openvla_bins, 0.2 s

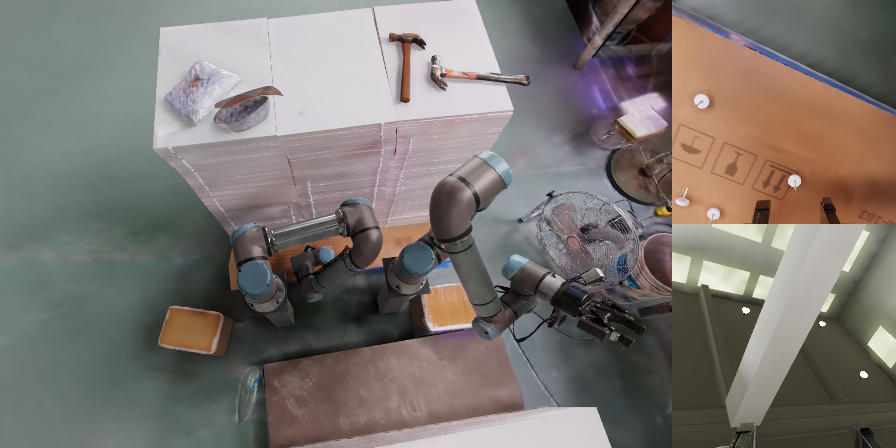R 682 254 860, 59 43 -68, 81 -27 53, 62. L -94 177 1964, -17 13 98, -84 50 -21, 33. Camera 2097, 0 -38 -92

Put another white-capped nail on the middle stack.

128 128 128 128 128 128 181 127 129 134 128 126 123 93
